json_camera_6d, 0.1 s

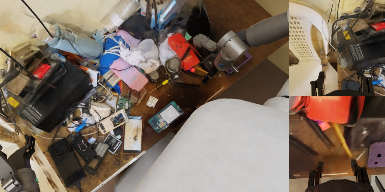R 271 -75 974, 0 30 95, 79 -59 19, 61. L -372 146 694, -53 -38 76, 75 -62 21, 72. Camera 940, 0 -31 -95
{"right": {"position": [0.271, -0.075, 0.974], "rotation": [-0.617, -0.750, 0.238, 0.787, -0.588, 0.187], "gripper": 0.061}, "left": {"position": [-0.372, 0.146, 0.694], "rotation": [-0.395, -0.680, -0.619, 0.753, -0.625, 0.206], "gripper": 0.072}}

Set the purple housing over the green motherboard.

{"right": {"position": [0.281, -0.081, 0.976], "rotation": [-0.618, -0.748, 0.242, 0.786, -0.590, 0.182], "gripper": 0.061}, "left": {"position": [-0.372, 0.146, 0.694], "rotation": [-0.395, -0.680, -0.619, 0.753, -0.625, 0.206], "gripper": 0.072}}
